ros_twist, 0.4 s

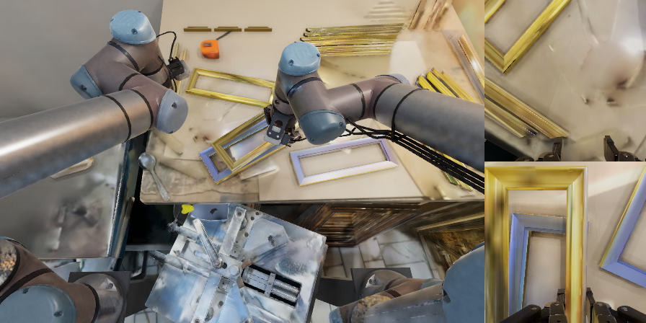R 449 -114 76, -1 1 -100, -82 -57 0, 24. L 517 213 92, 0 1 -100, -87 -50 0, 47. Camera 82 5 750, 39 -1 -92, -1 -100 1

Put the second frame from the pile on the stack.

right_twist: {linear: {x: 0.000, y: 0.012, z: 0.000}, angular: {x: 0.00, y: 0.01, z: -0.03}}
right_gripper: {position: 0.000}
left_twist: {linear: {x: 0.000, y: -0.003, z: 0.000}, angular: {x: 0.00, y: 0.00, z: 0.00}}
left_gripper: {position: 0.047}
